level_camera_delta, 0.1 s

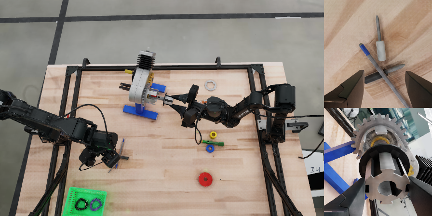R 22 900 399, -92 6 38, 14 -86 49, 40. L -247 982 190, 23 95 -22, -70 32 64, 38. Camera 1053, -2 92 38, 100 3 0

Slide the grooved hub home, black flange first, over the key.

R495500501500500500489 L500500500500500500501
